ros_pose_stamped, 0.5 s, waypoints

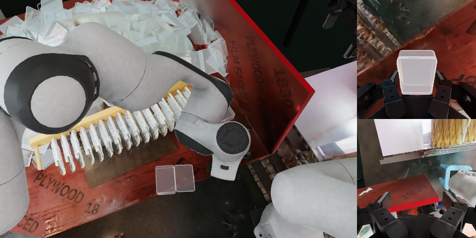R 287 -416 431, -1 0 -100, -100 -1 1, 85. L 250 -205 29, 30 -18 -94, 45 89 -3, 55. Camera -111 29 900, 50 -11 -86, -22 -98 0
right_pose: {position: {x: 0.2866, y: -0.4157, z: 0.4311}, orientation: {x: 0.709, y: -0.705, z: -0.005, w: 0.002}}
right_gripper: {position: 0.0849}
left_pose: {position: {x: 0.2500, y: -0.2053, z: 0.0287}, orientation: {x: 0.223, y: 0.958, z: -0.054, w: 0.172}}
left_gripper: {position: 0.0554}

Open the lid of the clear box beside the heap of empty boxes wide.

left_pose: {position: {x: 0.2554, y: -0.1990, z: 0.0295}, orientation: {x: 0.236, y: 0.955, z: -0.043, w: 0.174}}
left_gripper: {position: 0.0158}
